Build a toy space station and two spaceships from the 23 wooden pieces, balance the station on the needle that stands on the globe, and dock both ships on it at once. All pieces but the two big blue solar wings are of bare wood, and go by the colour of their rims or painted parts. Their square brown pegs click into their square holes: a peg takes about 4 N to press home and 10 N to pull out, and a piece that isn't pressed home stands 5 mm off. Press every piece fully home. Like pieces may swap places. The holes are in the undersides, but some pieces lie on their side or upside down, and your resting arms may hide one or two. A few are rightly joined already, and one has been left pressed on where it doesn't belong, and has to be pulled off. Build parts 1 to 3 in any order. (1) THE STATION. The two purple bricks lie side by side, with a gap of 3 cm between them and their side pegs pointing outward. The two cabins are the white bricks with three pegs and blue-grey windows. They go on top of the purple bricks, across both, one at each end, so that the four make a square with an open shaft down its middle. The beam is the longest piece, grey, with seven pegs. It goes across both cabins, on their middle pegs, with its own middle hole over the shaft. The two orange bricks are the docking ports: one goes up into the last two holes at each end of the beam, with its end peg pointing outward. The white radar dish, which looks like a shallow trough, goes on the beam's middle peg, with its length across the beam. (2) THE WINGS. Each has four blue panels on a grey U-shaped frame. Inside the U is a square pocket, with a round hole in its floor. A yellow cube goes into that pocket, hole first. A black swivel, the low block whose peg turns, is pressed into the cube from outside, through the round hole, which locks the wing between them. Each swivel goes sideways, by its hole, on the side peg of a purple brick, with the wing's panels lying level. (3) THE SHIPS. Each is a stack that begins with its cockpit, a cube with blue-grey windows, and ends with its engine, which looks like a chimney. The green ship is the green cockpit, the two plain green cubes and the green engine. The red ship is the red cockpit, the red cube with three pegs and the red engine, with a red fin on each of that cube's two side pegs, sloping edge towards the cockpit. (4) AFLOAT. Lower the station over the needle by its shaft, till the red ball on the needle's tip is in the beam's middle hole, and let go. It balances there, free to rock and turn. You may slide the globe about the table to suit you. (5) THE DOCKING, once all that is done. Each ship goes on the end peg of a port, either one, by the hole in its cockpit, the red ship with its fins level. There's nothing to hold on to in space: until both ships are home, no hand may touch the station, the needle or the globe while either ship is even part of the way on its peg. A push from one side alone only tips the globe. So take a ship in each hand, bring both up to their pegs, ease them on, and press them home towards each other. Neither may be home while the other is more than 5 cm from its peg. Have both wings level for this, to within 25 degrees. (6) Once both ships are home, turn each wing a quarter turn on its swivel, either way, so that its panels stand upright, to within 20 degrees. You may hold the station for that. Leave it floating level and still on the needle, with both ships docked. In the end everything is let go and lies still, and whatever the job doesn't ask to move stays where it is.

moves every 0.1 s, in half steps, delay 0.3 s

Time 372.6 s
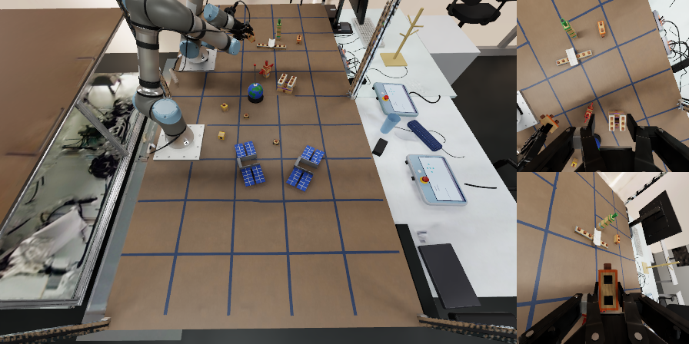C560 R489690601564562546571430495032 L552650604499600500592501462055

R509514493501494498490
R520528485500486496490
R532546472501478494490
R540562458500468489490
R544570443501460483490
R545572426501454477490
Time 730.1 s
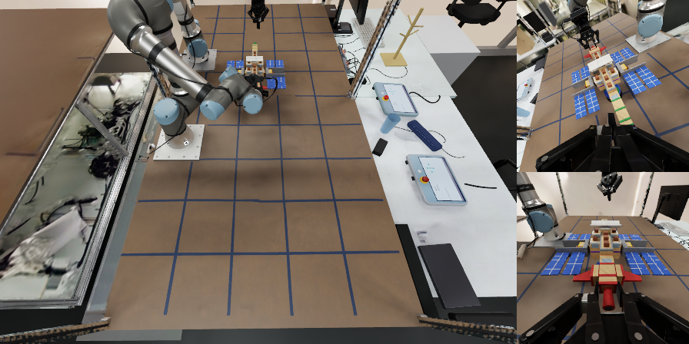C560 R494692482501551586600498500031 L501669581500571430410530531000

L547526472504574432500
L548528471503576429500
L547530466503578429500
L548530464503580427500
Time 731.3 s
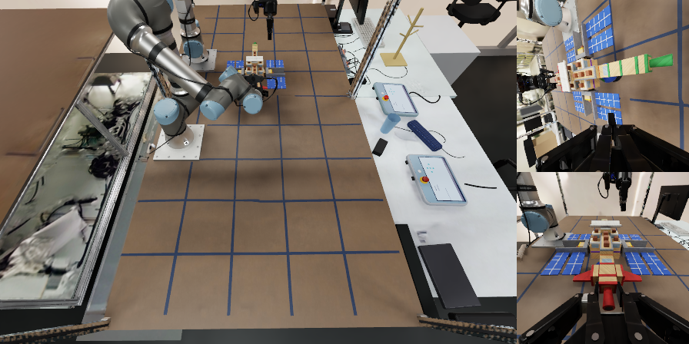C560 R494692482501551586600498500031 L517680570499575434516566574000

L538534453503576434500
L536534452502574435500
L533532453501572437500
L531532454502568440500
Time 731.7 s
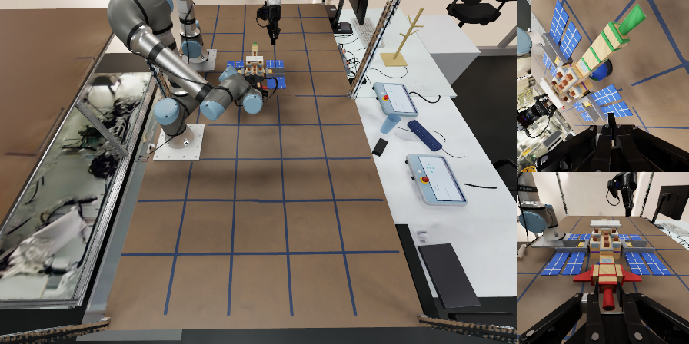C560 R494692482501551586600498500031 L522684564499576435558554562000

L530530456502564444500
L527528457501560448500
L524526460501556452500
L522524464501550457500
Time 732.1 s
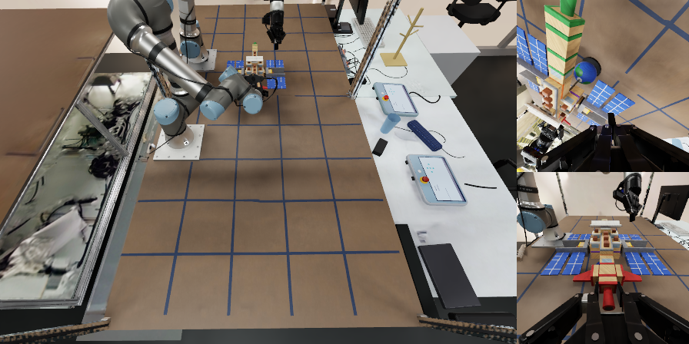C560 R494692482501551586600498500031 L526688559500576435585534540000

L519522467502544461500
L515520471502538466500
L513516475501532472500
L511514481501526478500
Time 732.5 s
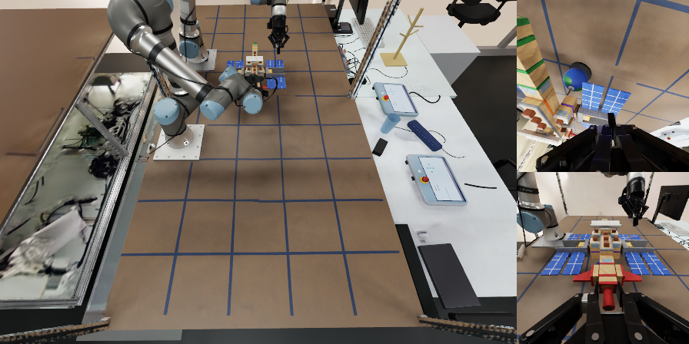C560 R494692482501551586600498500031 L529691554500577436597515518000

L508510486500518485500
L504506491500512489500
L502504494501506494500
L502502496
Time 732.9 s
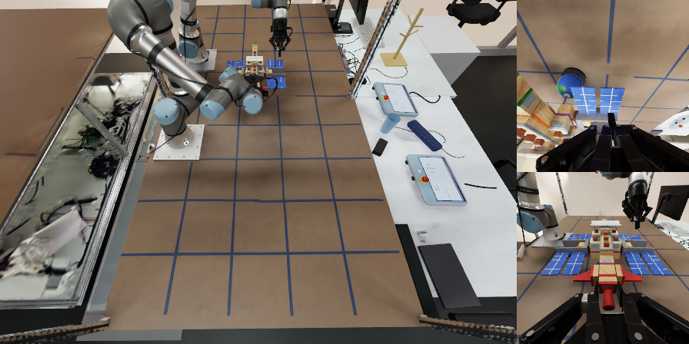C560 R494692482501551586600498500031 L531693551501577436600502504000

hold
hold
hold
hold
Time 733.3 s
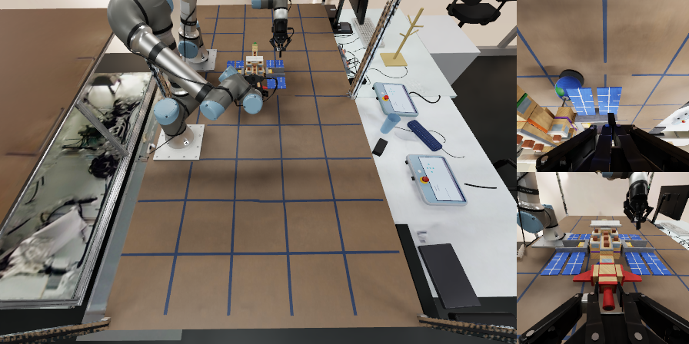C560 R494692482501551586600498500031 L531693551502577436600499501000

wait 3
L500510500
L500520500
L500528500
L501534498
L501536498
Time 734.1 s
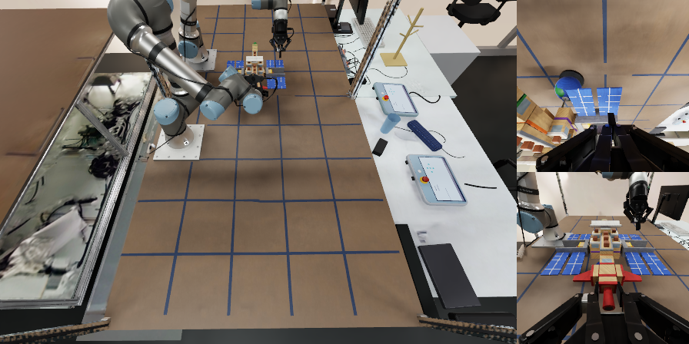C560 R494692482501551586600498500031 L531694551501577436600499501000

L501538498
L501538498
L501538498
L502538496
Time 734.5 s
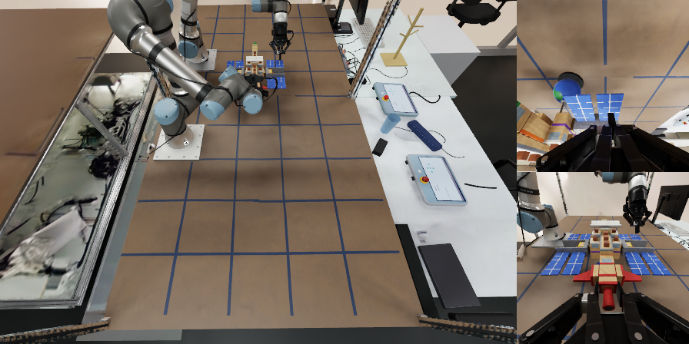C560 R494692482501551586600498500031 L531698550501577436600499501000

L501538494
L501538494
L501538492
L500536489
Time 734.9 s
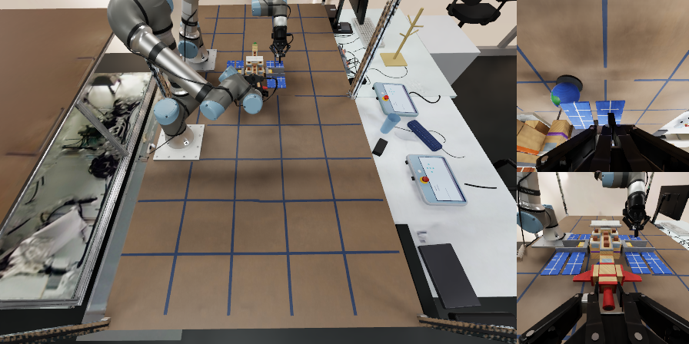C560 R494692482501551586600498500031 L531703550501577436600499501000

L501536487
L500536485
L501536483
L502534481
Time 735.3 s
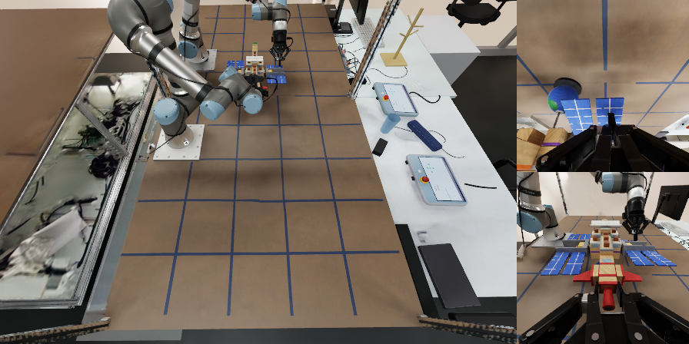C560 R494692482501551586600498500031 L531707549501577436600499501000

L500530480
L500528480
L500528480
L501526478
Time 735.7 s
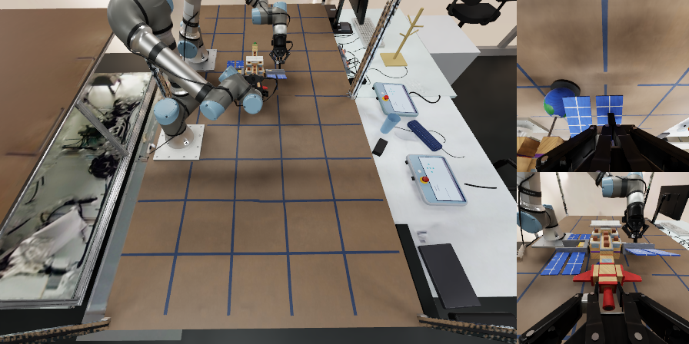C560 R494692482501551586600498500031 L531711547501577436600499501000

L501524478
L501522477
L501520477
L501520477
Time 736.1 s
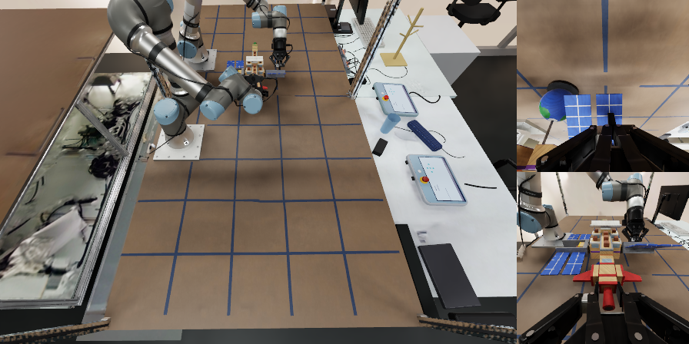C560 R494692482501551586600498500031 L531715545501577436600499501000

L501518477
L502516475
L502516475
L503514473
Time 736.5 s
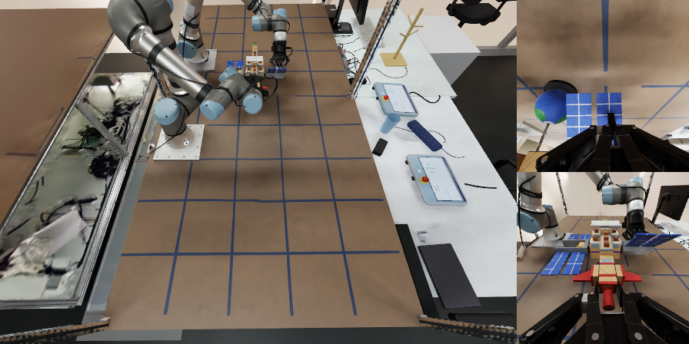C560 R494692482501551586600498500031 L531718542501577436600499501000

L503512473
L501512472
L502510470
L502508470
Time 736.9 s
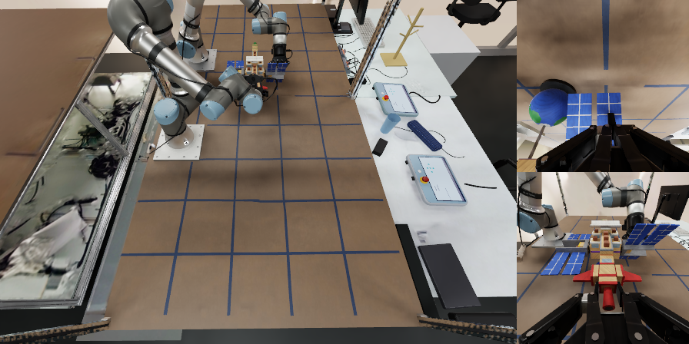C560 R494692482501551586600498500031 L531720539501577436600499501000

L502508470
L503506469
L503506469
L504504471
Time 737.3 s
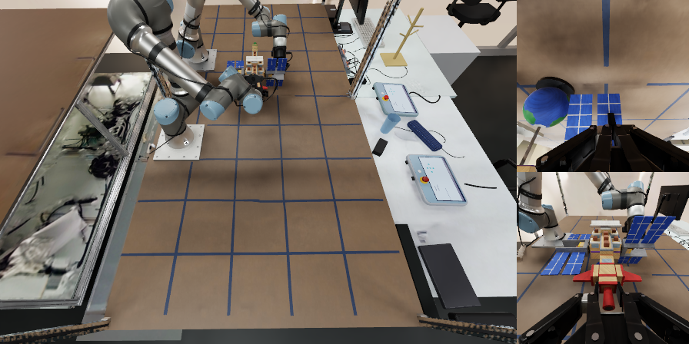C560 R494692482501551586600498500031 L531721535501577436600499501000

L503502473
L502500475
L502500475
L503480497
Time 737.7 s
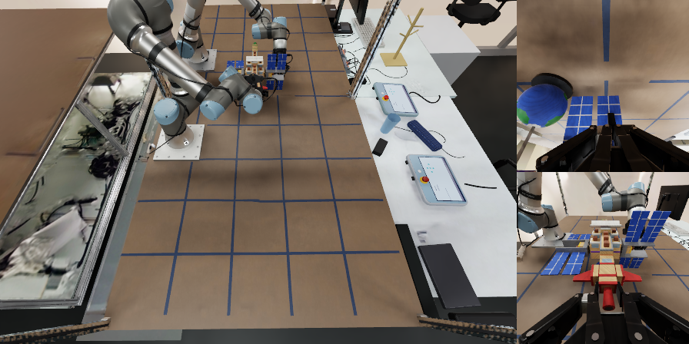C560 R494692482501551586600498500031 L531722532501577436600499501000

L503460519
L502442540
L503426554
L502438545
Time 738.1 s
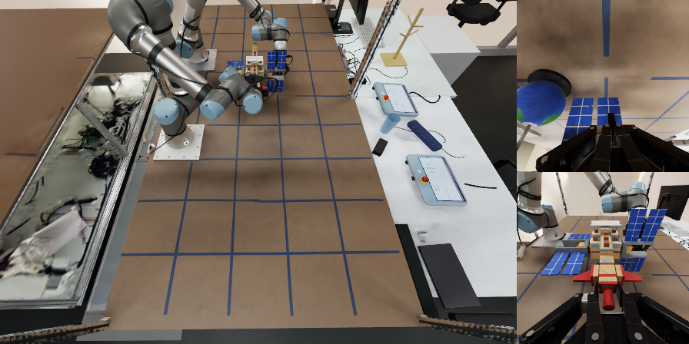C560 R494692482501551586600498500031 L531722529501577436600499501000

L502456531
L503472519
L502484510
L502488505
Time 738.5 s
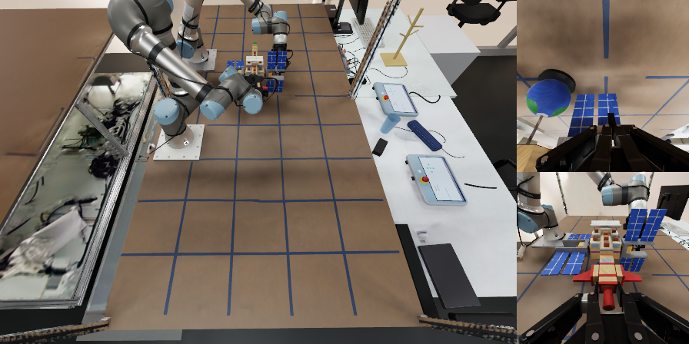C560 R494692482501551586600498500031 L531716534501577437600499501000

L503492503
L504494502
L502496501
hold
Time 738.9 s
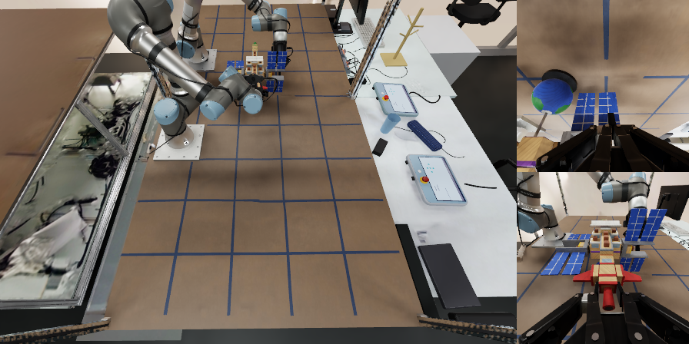C560 R494692482501551586600498500031 L531714536501577437600499501000

hold
hold
hold
hold
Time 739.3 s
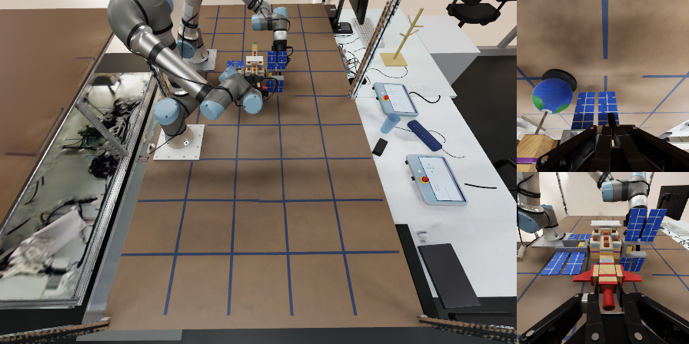C560 R494692482501551586600498500031 L531713536501577436600499501000

L499496506
L500482524
L502460551
L499434582
L493406612
L482380636499502502500
L467362656
L448346665
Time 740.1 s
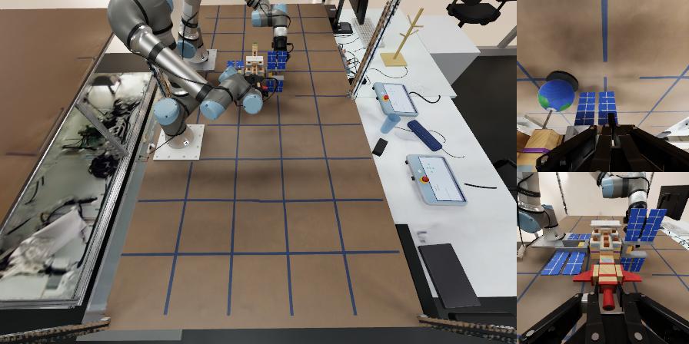C560 R494692482501551586600498500031 L531709541501577436600499501000

L430338666497502501500
L411336660495500502500
L398340645493500501500
L388348628491500500500
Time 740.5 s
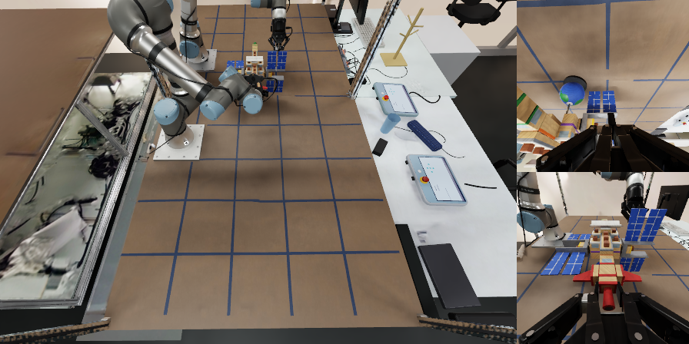C560 R494692482501551586600498500031 L528693559500577436600499500000

L386362605492500499500
L393380584492500499500
L407402562492500499500
L430428541494498498500
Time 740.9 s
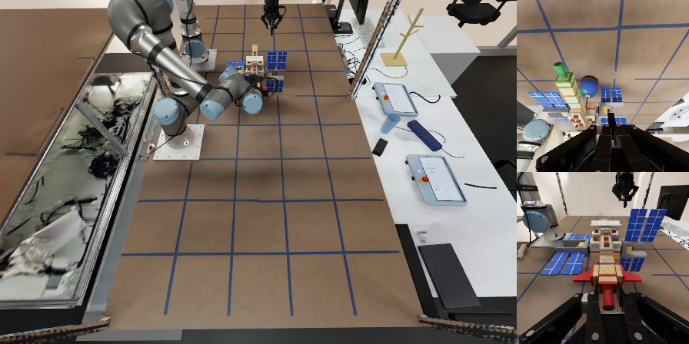C560 R494692482501551586600498500031 L517673578500575434600500500000

L454454526
L473474512
L486486507
L492494503
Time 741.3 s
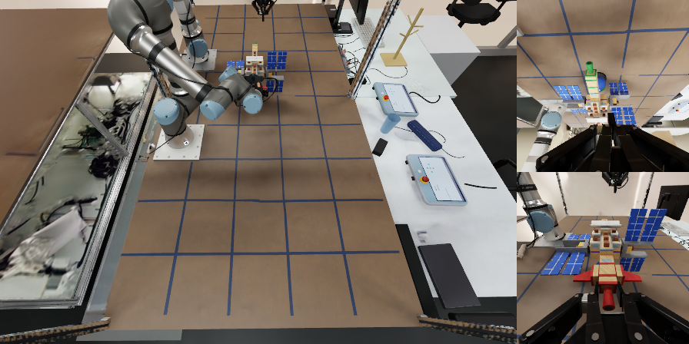C560 R494692482501551586600498500031 L506661586501573432600499500000

L496498500
hold
hold
hold
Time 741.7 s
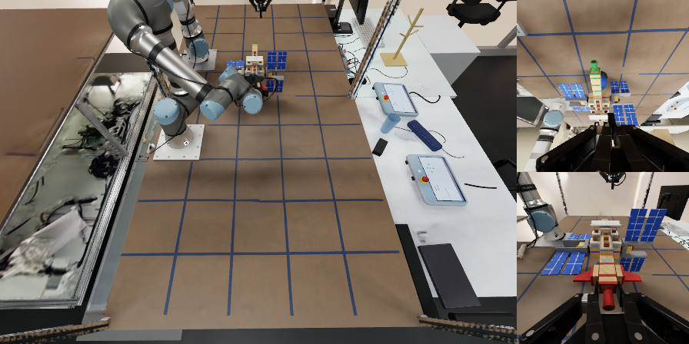C560 R494692482501551586600498500031 L504658587502573432600498501000

L494506493
L479520473
L456540446
L426566413497500501500
L396590387
L367612366496500500500
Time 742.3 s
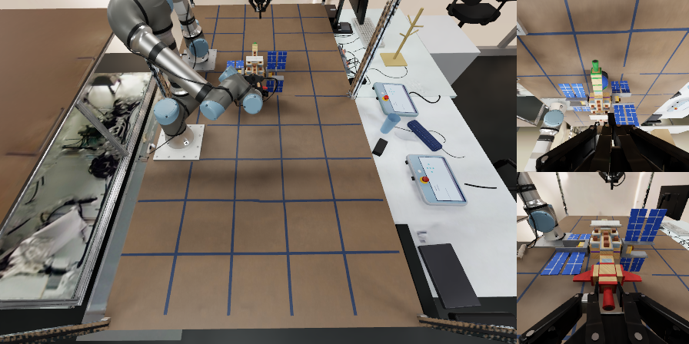C560 R494692482501551586600498500031 L502659586502573432600499501000

L343628355494500499500
L327636357494500499500
L362606392
L362606401494500499500
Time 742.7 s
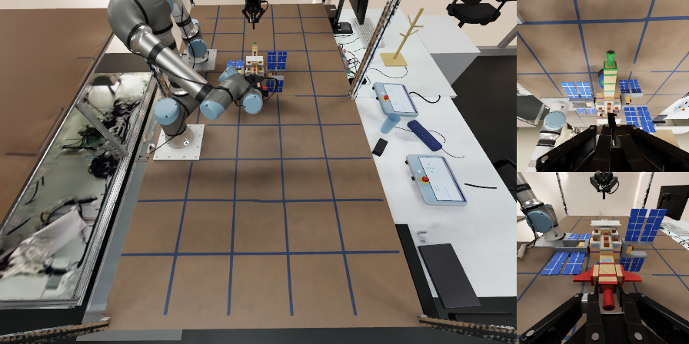C560 R494692482501551586600498500031 L491669574501572431600499501000

L367600414494502499500
L376594424494502499500
L397576440
L429552458
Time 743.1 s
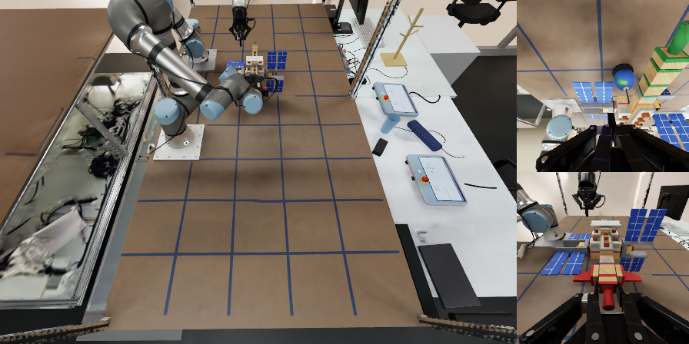C560 R494692482501551586600498500031 L473683559502570429600499501000

L458530475
L478516486
L490506493
L496502498
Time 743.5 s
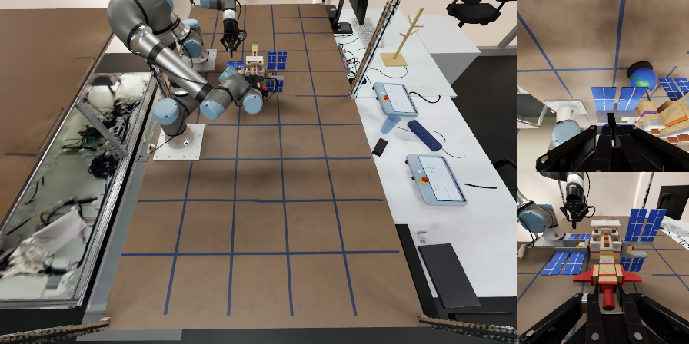C560 R494692482501551586600498500031 L460693551501569427600499500000

L498500499
hold
hold
hold
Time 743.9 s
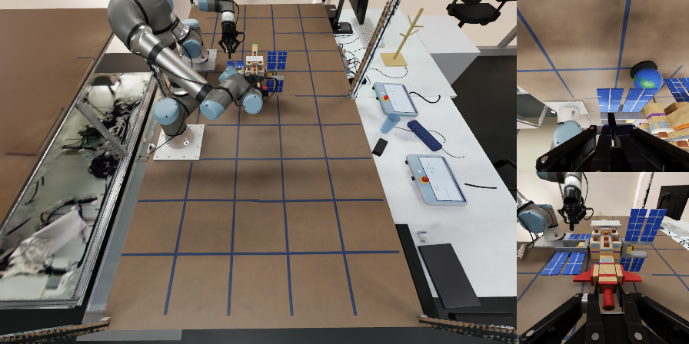C560 R494692482501551586600498500031 L458694550501569427600498500000

L500510500
L501520498
L501530498
L501536498
L501540498
L500540500
L500540500
L500540500
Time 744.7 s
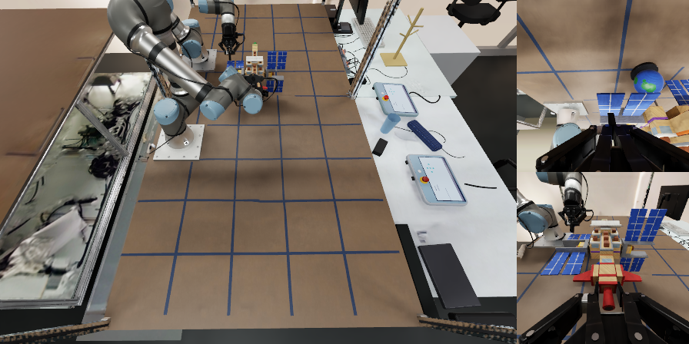C560 R494692482501551586600498500031 L458697550501569427600498500000

L501538498
L502538496
L501538494
L501538492
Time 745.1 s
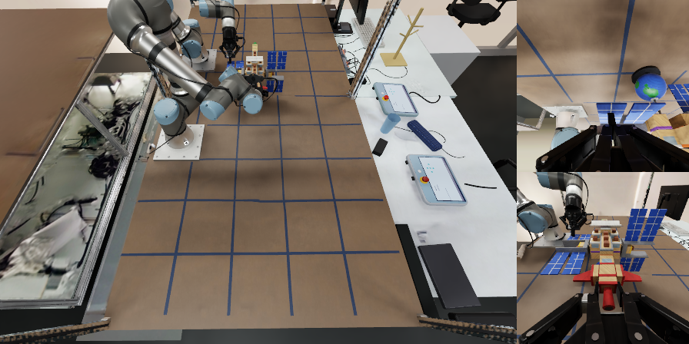C560 R494692482501551586600498500031 L458702550501569427600498500000

L500538489
L501538487
L500536485
L501536483
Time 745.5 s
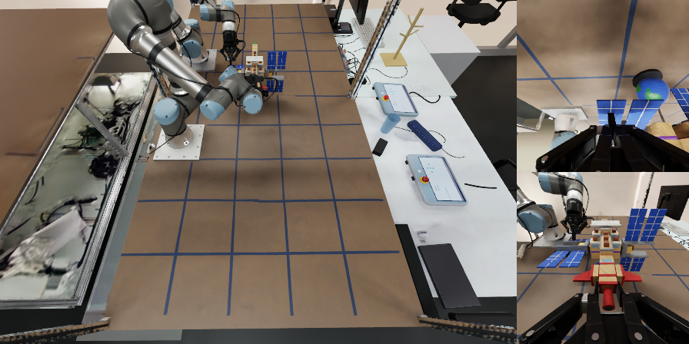C560 R494692482501551586600498500031 L458706549501569427600498500000

L500536480
L501534478
L501534478
L499532478
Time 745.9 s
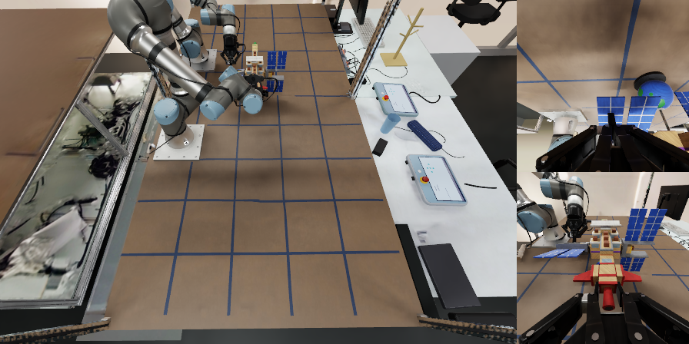C560 R494692482501551586600498500031 L458711547501569427600498500000

L500530476
L500526476
L500524476
L500522476
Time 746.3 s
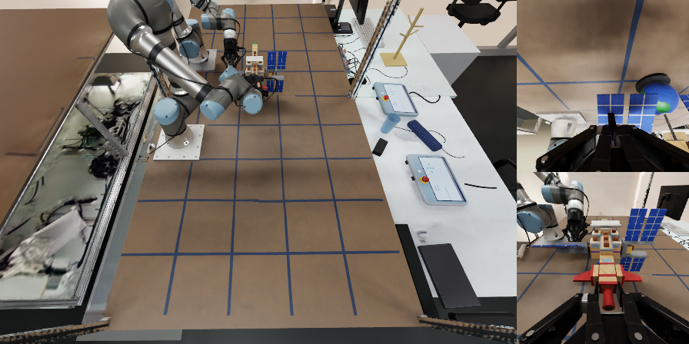C560 R494692482501551586600498500031 L458715545501569427600498500000

L500520476
L500520476
L500518474
L500518474
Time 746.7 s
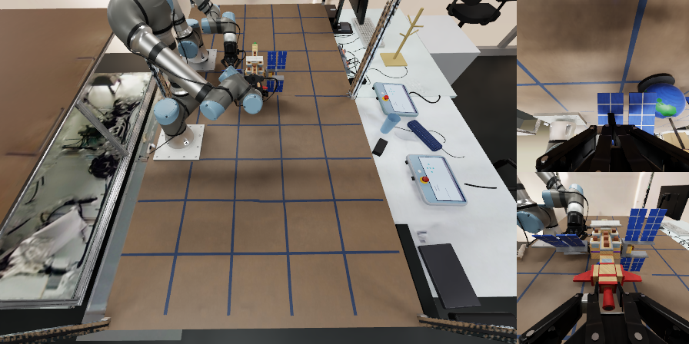C560 R494692482501551586600498500031 L458718542501569427600498500000

L500516474
L500516474
L501514472
L501514472
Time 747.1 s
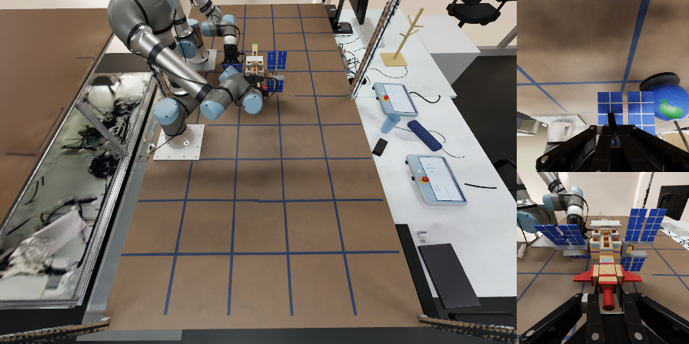C560 R494692482501551586600498500031 L458720539501569427600498500000

L504512471
L502510470
L502508470
L502508470
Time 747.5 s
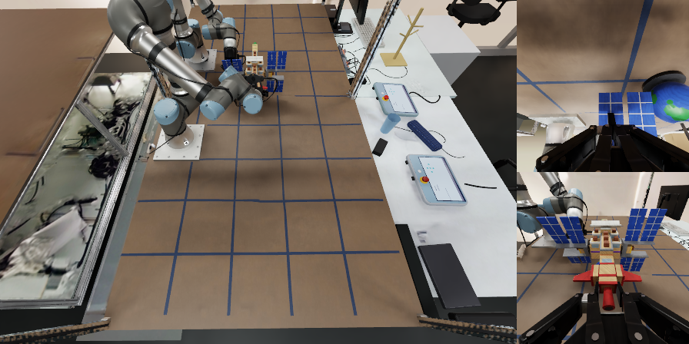C560 R494692482501551586600498500031 L458722535501569427600499500000

L501506472
L503504473
L502504475
L504502476
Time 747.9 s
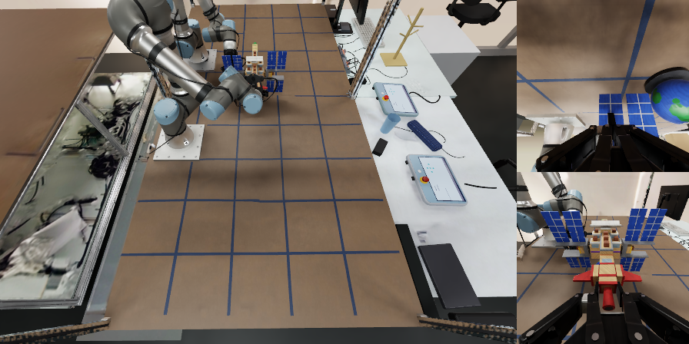C560 R494692482501551586600498500031 L458723532501569427600499500000

L502484501
L502466525
L502450546
L501440562
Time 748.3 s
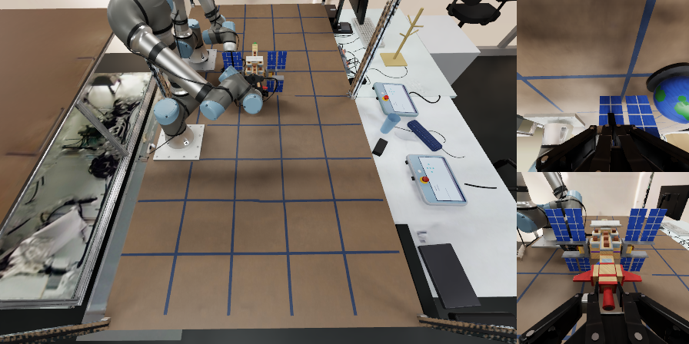C560 R494692482501551586600498500031 L458723529501569427600499500000

L499452552
L499466537
L499480522
L500490511
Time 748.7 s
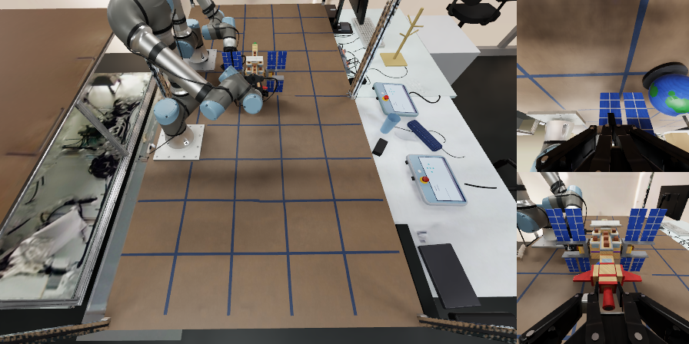C560 R494692482501551586600498500031 L458718533501569427600499500000

L502496505
hold
hold
hold
